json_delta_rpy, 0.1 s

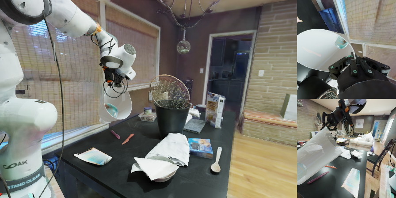R 537 251 413, 22 76 -61, 19 59 79, 6. Camera -18 -613 530, 70 68 -21, 70 -71 2

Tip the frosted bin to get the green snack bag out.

{"arm": {"position": {"x": 1.3, "y": 8.1, "z": -4.5}, "rotation": {"roll": 0.7, "pitch": -0.3, "yaw": -0.5}, "grip": 0.00}}
